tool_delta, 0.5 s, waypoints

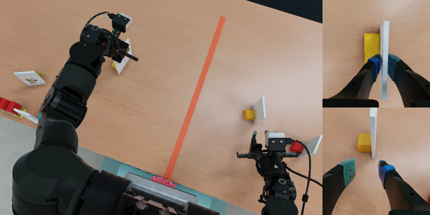R 298 846 164, 2 51 86, 100 -5 1, 27. L -127 827 425, 19 93 30, 88 -3 -48, 5. Camera 915, 0 96 28, 100 0 0

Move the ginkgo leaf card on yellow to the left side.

R500500500500500500501 L499501501500500500540
